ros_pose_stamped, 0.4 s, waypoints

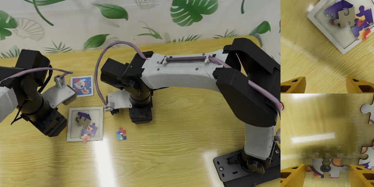R 236 -50 28, -2 0 -100, 98 -18 -2, 50. L 247 205 100, -1 -1 -100, -82 -58 1, 47. Camera -14 23 753, 38 -11 -92, -28 -96 0
right_pose: {position: {x: 0.2365, y: -0.0496, z: 0.0284}, orientation: {x: -0.768, y: -0.640, z: 0.007, w: 0.006}}
right_gripper: {position: 0.0498}
left_pose: {position: {x: 0.2472, y: 0.2049, z: 0.0998}, orientation: {x: 0.888, y: -0.460, z: -0.004, w: 0.006}}
left_gripper: {position: 0.0472}

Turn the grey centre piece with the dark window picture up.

right_pose: {position: {x: 0.2348, y: -0.0472, z: 0.0199}, orientation: {x: -0.768, y: -0.640, z: 0.003, w: 0.004}}
right_gripper: {position: 0.0464}
left_pose: {position: {x: 0.2472, y: 0.2050, z: 0.0999}, orientation: {x: 0.888, y: -0.460, z: -0.004, w: 0.006}}
left_gripper: {position: 0.0481}
